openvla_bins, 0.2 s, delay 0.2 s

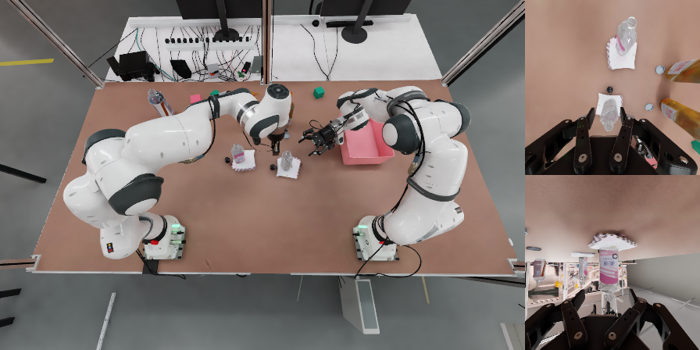R 216 -137 1035, -84 55 -1, 52 79 -31, 89. L 56 -126 917, 1 36 93, -4 -93 36, 55. Camera 1051, -1 -36 -93

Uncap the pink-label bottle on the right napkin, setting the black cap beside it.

done
